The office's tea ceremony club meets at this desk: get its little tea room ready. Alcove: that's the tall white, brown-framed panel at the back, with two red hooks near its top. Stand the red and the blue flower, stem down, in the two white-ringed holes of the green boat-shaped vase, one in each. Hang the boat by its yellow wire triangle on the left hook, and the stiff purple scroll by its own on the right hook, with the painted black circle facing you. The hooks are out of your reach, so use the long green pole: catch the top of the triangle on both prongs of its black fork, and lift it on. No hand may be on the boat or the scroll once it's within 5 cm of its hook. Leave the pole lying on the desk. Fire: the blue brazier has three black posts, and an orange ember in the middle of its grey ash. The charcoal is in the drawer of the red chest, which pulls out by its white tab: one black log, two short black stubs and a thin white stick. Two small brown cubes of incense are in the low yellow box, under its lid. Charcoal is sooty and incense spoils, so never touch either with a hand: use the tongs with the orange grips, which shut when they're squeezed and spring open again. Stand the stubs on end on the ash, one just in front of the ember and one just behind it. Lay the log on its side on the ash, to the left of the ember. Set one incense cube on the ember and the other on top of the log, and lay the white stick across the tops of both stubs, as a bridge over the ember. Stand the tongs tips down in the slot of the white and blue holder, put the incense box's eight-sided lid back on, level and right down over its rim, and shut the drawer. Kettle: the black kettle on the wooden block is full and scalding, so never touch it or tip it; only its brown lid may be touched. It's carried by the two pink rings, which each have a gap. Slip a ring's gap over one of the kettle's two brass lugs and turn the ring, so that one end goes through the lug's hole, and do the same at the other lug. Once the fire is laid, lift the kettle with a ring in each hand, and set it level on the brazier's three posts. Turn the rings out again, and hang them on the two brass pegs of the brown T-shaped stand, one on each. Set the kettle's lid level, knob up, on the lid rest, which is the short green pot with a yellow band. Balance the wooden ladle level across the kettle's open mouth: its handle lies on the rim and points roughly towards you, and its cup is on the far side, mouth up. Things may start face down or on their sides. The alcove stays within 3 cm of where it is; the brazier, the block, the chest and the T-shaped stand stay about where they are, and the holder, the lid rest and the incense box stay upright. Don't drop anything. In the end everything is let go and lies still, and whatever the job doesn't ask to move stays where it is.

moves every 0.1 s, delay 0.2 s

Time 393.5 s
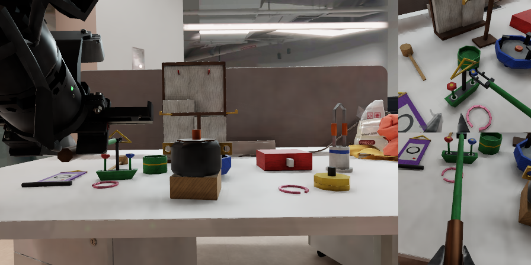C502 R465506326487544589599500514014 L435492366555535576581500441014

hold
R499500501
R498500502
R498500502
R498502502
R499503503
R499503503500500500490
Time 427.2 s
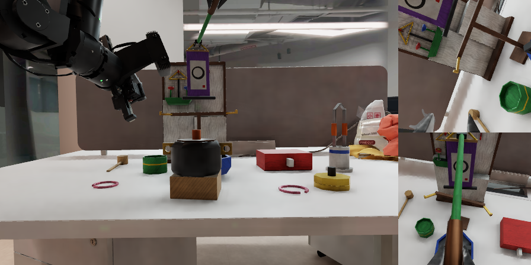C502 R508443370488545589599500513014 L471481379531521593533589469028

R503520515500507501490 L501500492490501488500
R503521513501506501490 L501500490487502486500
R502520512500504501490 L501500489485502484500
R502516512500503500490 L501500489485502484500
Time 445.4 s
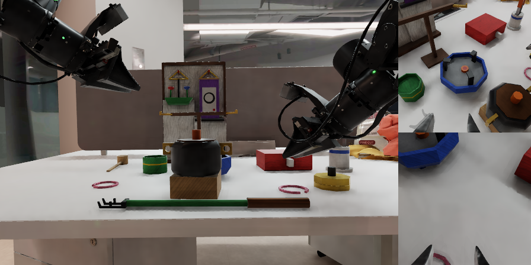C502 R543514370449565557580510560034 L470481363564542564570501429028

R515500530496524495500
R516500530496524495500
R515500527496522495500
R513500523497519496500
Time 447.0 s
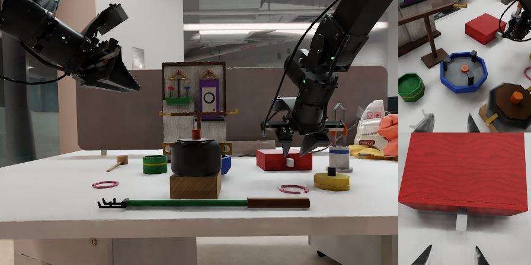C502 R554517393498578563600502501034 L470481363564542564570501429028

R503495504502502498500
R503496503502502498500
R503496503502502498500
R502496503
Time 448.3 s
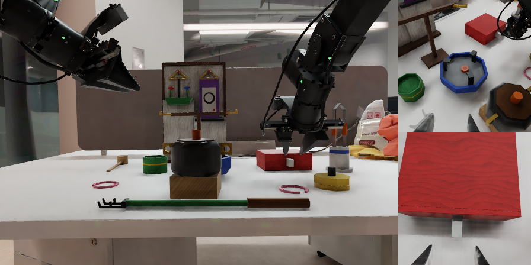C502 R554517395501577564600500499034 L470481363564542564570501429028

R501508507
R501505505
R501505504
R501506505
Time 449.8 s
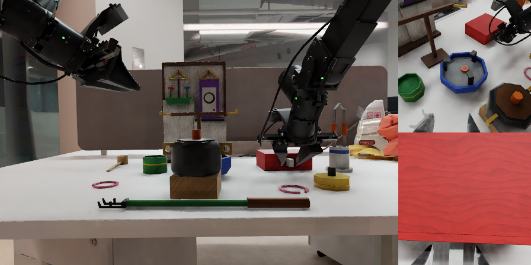C502 R554523400501577564600500498034 L470481363564542564570501429028

R500501500500500500469
R500501500500500500472
R500501500500500500486
R499501500500500501491
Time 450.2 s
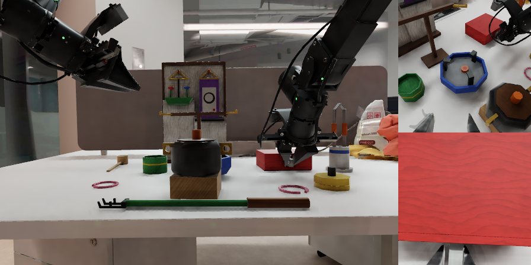C502 R554523400501577564600500498012 L470481363564542564570501429028

R500501500500500500491
R499500500500500500491
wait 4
R500501494
R500501487
R500502475
R500502469
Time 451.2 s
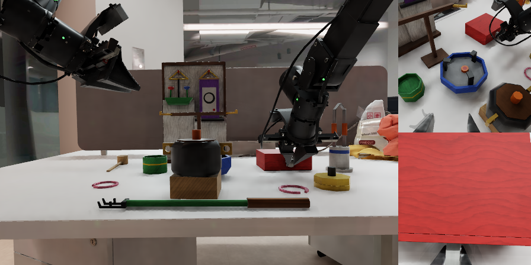C502 R555523399501576565600500498010 L470481363564542564570501429028

R499501477
R499502480
R499502480
R499502480
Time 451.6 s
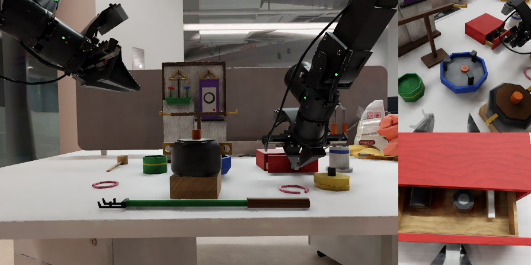C502 R555523391501576565600500498010 L470481363564542564570501429028

R500502483
R500502488
R499502489
R499502488
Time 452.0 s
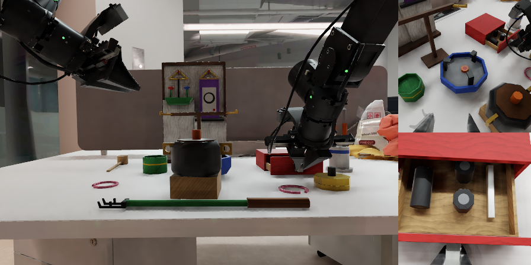C502 R555524386501576565600500498010 L470481363564542564570501429028

R500501488
R500502488
R500502488
R499501490
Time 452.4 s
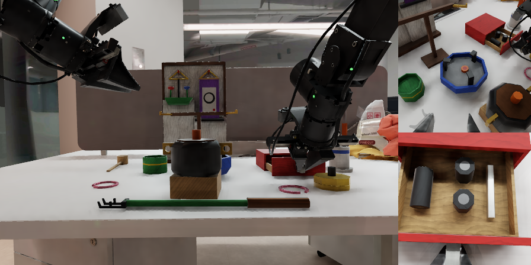C502 R554524383501576565600500498010 L470481363564542564570501429028

R499501493
R500502495
R500501495
R499501495
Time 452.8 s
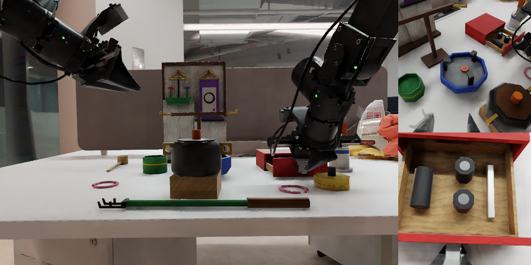C502 R554524381501576565600500498010 L470481363564542564570501429028

R500501496
R500502497
R500502498
R500502498
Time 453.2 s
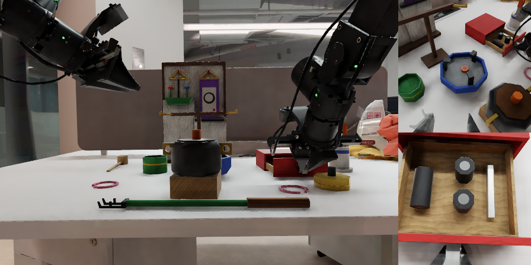C502 R554524380501576565600500498010 L470481363564542564570501429028

R500501498
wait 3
R500501499499500500521
R500501499499500500521
R500500501500500500515
R501496506
R500496506
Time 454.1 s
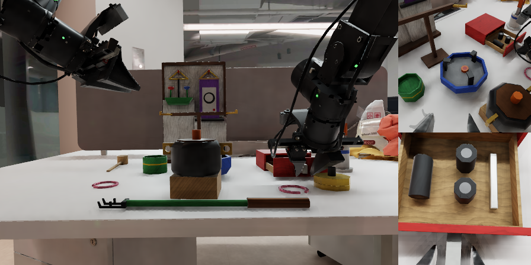C502 R554525378501578562600500498028 L470481363564542564570501429028

R500496505
R501497504
R501498502
hold
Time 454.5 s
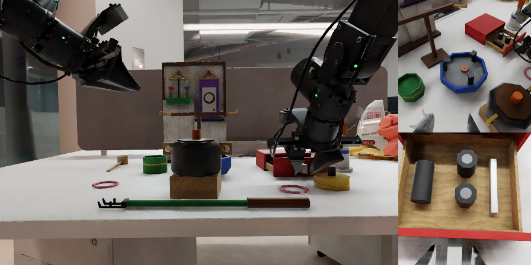C502 R554524379501577563600501498029 L470481363564542564570501429028

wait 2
R502487490
R503474480499499500500
R508464469497495499500
R512465461495491499500
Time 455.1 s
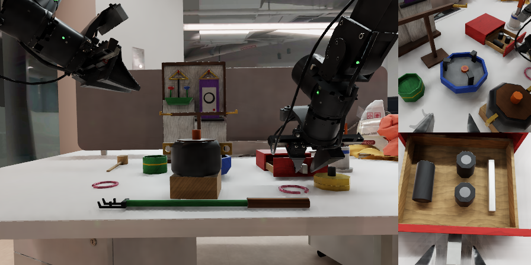C502 R554521378501577564600501498029 L470481363564542564570501429028

R511485464494490499500
R507502472494492500500
R504510478495494500500
R503506483497495500500
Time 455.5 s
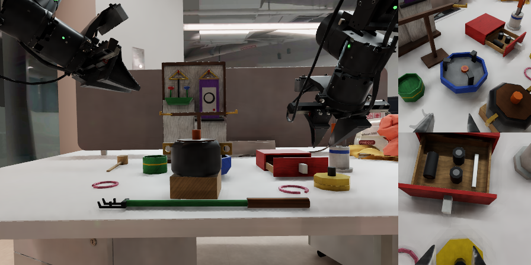C502 R558510367496579561600500506029 L470481363564542564570501429028

R503503488498496500500
R502503490498496500500
R501503490498496500500
R501503489498497500500
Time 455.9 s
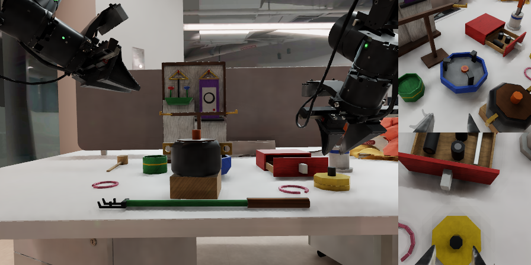C502 R560512361494581558599500511029 L470481363564542564570501429028

R501503489498497500500
R501504490498497501500
R500503493
R499501496
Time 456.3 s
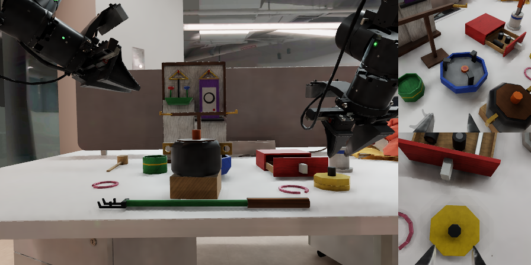C502 R561513358492582557599499514029 L470481363564542564570501429028

R498500497
R498501497
R499501497
R499500497
R499501497
R499501498
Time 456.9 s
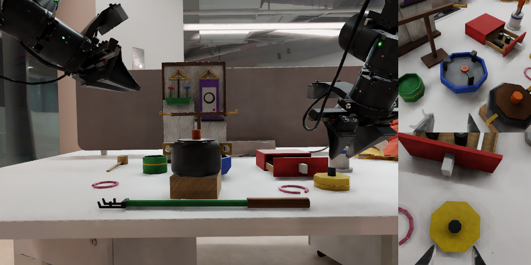C502 R561513358491582557599500515029 L470481363564542564570501429028

hold
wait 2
R499506505
R499511508
R498513510
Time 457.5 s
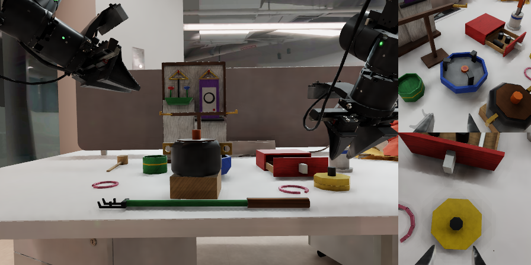C502 R561514357491582556599500516029 L470481363564542564570501429028

R498509511
R499506510
R499504508
R499503507
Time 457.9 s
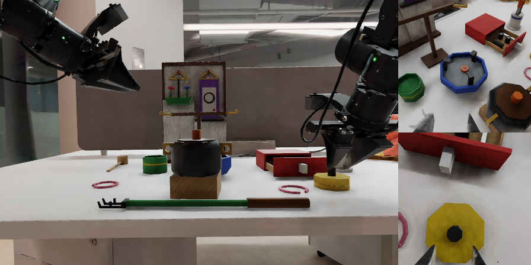C502 R561519359491583555599500516029 L470481363564542564570501429028

R499504507
R499505507
R499505507
R499503506
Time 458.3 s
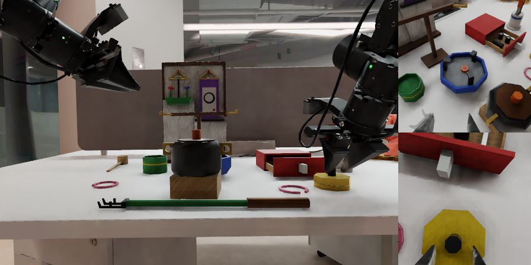C502 R560520361491583555599500516029 L470481363564542564570501429028

R499500504
R499499503
R499499503
R499499503
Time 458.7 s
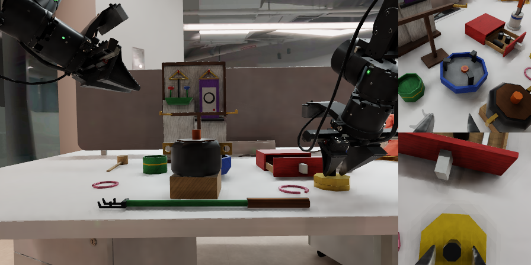C502 R560522362491583555599500516029 L470481363564542564570501429028

R500499503
R500500502
hold
hold
hold
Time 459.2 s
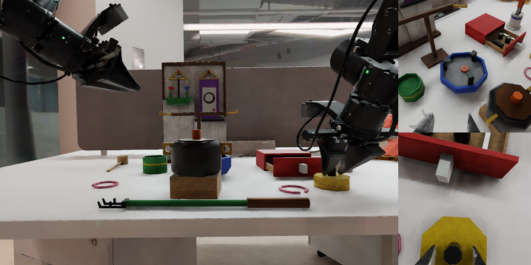C502 R560521362491582556599500516029 L470481363564542564570501429028

R500500501500500500471
R500500501500500500471
R500500500500500500485
R500500500500500500489
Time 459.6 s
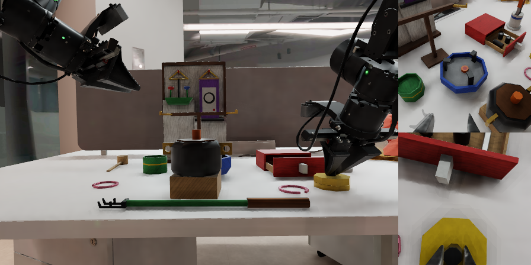C502 R560521363491582556599500516014 L470481363564542564570501429028

R500500500500500500489
R500500500500500500489
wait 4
R500492499
R500483499
R513483507
R526487514
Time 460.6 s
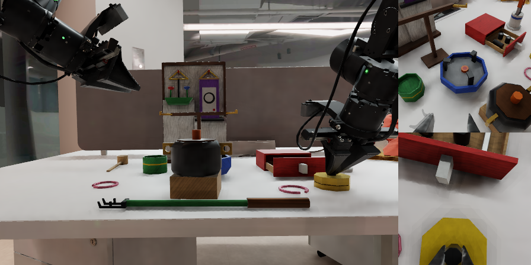C502 R560520363491582556599501516013 L470481363564542564570501429028

R533493516
R528503513
R521509511
R517511509
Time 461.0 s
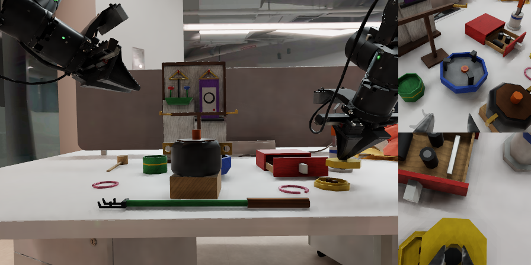C502 R570515369492582557599500514013 L470481363564542564570501429028

R514508509
R512505508
R509504506
R505501504
